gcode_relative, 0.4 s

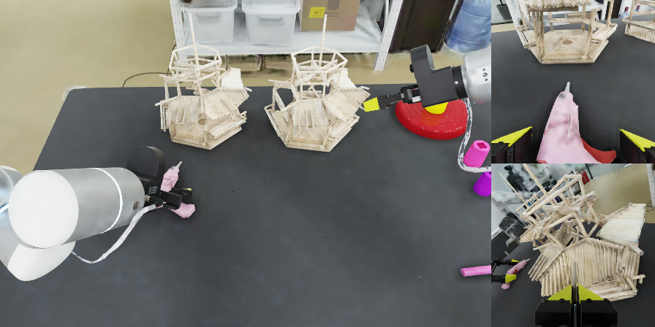R 759 -212 125, 24 82 -52, 66 -52 -53, 3. L 628 219 16, 66 -25 -71, -35 -94 0, 84. Camera 94 41 690, 67 2 -74, 0 -100 -2

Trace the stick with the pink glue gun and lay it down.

T1 G91 G1 X5.4 Y5.9 Z-3.5 A0.1 B0.4 C-1.8 S0.0
T2 G91 G1 X0.0 Y0.0 Z0.0 A0.0 B0.0 C0.0 S85.0
